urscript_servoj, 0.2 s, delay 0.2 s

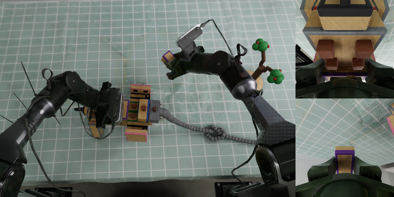R joints 15 97 -71 41 35 -54, 412 -101 170, 49 51 -71, -68 73 5, 31. L joints -22 94 -63 -37 60 94, 264 74 108, -5 -51 -86, 99 -11 0, 63. Camera 3 -12 856, 38 -1 -93, -3 -100 0
servoj([0.2677, 1.6875, -1.2373, 0.7106, 0.6152, -0.9387]) # right
rq_move(176) # right
servoj([-0.3779, 1.6468, -1.0957, -0.6447, 1.0423, 1.6320]) # left
rq_move(94) # left

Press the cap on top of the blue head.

servoj([0.3746, 1.5814, -1.3455, 0.5564, 0.9065, -0.8833]) # right
rq_move(255) # right
servoj([-0.3823, 1.6777, -1.0739, -0.6135, 1.0355, 1.6349]) # left
rq_move(198) # left
